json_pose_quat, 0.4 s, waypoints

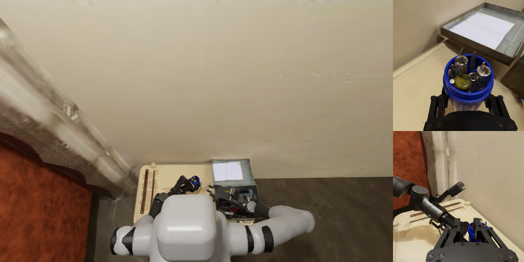R 274 -99 242, 44 90 -1, 90 -44 -1, 21. L 355 -19 79, 50 -78 -37, -78 -60 20, 53. Camera -15 -25 1447, 50 0 -87, -1 -100 -1
{"right": {"position": [0.274, -0.099, 0.242], "rotation": [0.377, -0.603, -0.373, -0.596], "gripper": 0.021}, "left": {"position": [0.355, -0.019, 0.079], "rotation": [0.321, 0.766, -0.314, 0.459], "gripper": 0.053}}

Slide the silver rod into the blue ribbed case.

{"right": {"position": [0.263, -0.111, 0.242], "rotation": [0.389, -0.587, -0.374, -0.603], "gripper": 0.022}, "left": {"position": [0.368, -0.022, 0.062], "rotation": [0.258, 0.755, -0.362, 0.482], "gripper": 0.012}}
